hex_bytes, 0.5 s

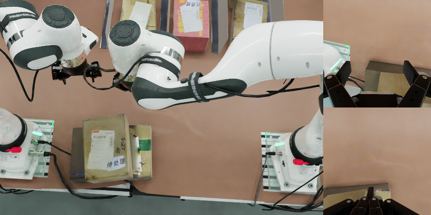R -82 916 359, -3 100 1, 100 3 -6, 0. L -271 931 402, -13 99 -5, 98 13 14, 89. Camera 1160, 1 95 31, 100 -1 0

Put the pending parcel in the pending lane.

5067487C0887916819FFD7857618468247357E0002
